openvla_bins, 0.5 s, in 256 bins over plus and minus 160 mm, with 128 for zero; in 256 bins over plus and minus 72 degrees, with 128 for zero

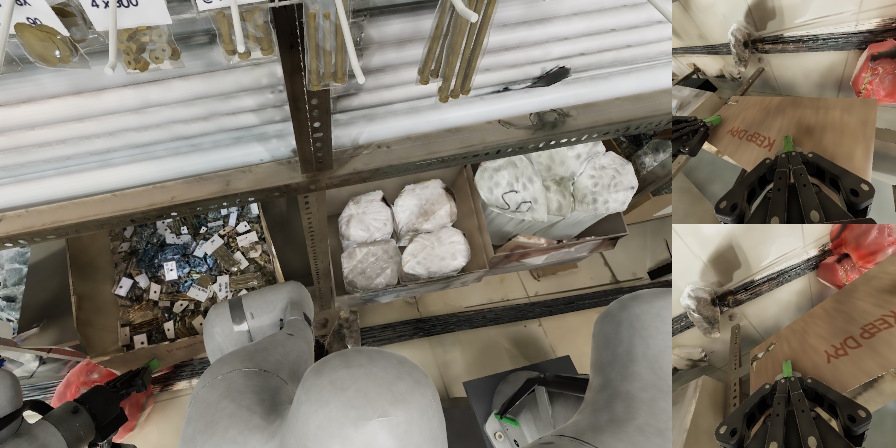R -205 263 859, -25 3 97, -96 -13 -24, 0. L -424 327 825, 36 -26 90, -87 24 42, 0. Camera 1002, 0 -44 -90

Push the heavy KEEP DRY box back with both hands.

136 155 122 124 130 126 0 136 154 121 125 133 129 0
